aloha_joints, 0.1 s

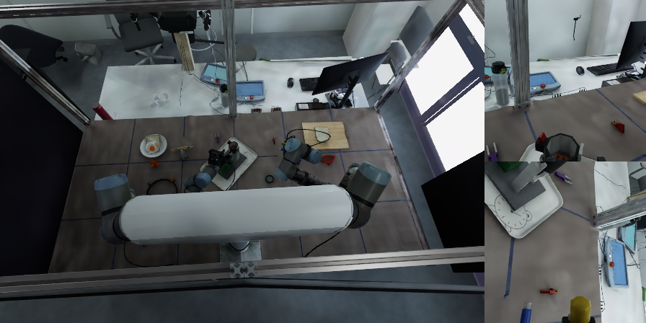R joints 46 -60 121 -258 269 147, 538 -333 299, 66 28 -69, 72 0 69, 19. L joints -22 -119 -109 -131 -60 -46, 502 46 302, 77 -43 -46, -44 -89 10, 41. Camera -192 -6 1651, 42 -3 -91, -7 -100 0
[-0.391, -2.078, -1.895, -2.294, -1.054, -0.794, 0.47, 0.798, -1.051, 2.107, -4.509, 4.696, 2.567, 0.22]

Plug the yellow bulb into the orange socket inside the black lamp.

[-0.391, -2.078, -1.895, -2.294, -1.054, -0.794, 0.46, 0.766, -0.972, 2.134, -4.488, 4.775, 2.822, 0.01]
